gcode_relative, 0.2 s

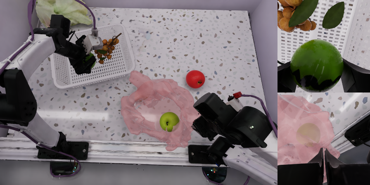R 93 -203 139, 30 2 -95, -73 -64 -24, 1. L 363 235 78, 21 -45 -87, -91 -42 1, 76. Camera -26 -13 798, 34 2 -94, 3 -100 -1

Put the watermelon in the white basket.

T1 G91 G1 X2.2 Y2.0 Z-0.1 A0.0 B-0.1 C1.4 S0.3
T2 G91 G1 X-0.7 Y0.4 Z-15.2 A0.1 B0.1 C0.0 S40.2
